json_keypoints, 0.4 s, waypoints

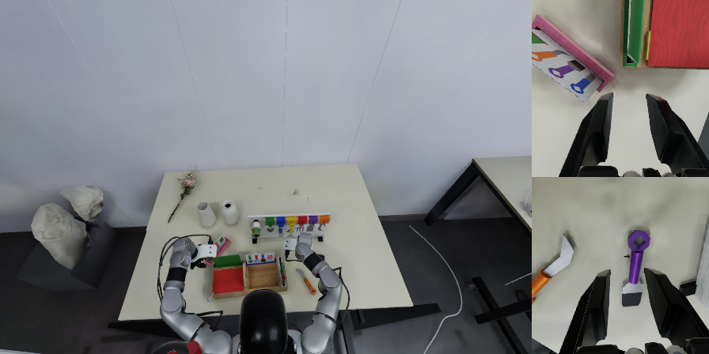R 360 -171 51, 10 -7 -99, 96 -25 11, 29. L 319 249 115, 3 -23 -97, -100 -7 -1, 30. Camera -54 -19 1076, 65 0 -76, -4 -100 -3
{"right": {"points": [348.1, -162.5, 170.1, 336.5, -164.8, 48.2, 383.4, -177.1, 53.7]}, "left": {"points": [315.1, 276.8, 231.5, 293.9, 247.3, 114.5, 343.5, 250.9, 115.2]}}

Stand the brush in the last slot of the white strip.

{"right": {"points": [358.7, -158.8, 167.2, 348.0, -176.5, 46.5, 394.8, -190.6, 54.6]}, "left": {"points": [314.5, 277.4, 231.7, 292.7, 247.8, 114.8, 342.6, 251.4, 115.3]}}
